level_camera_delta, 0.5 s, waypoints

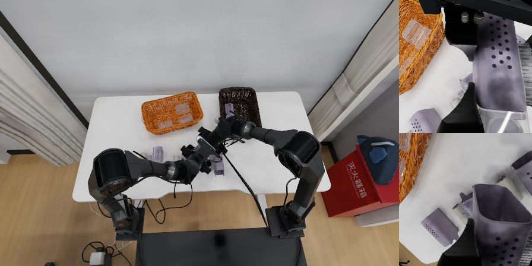R 39 857 427, -33 94 10, 73 32 -60, 66. L 8 850 383, 18 76 62, 75 30 -59, 68. Camera 1014, 1 87 50, 100 -1 0

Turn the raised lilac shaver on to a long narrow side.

R501502500500500499459 L503497501500500499517
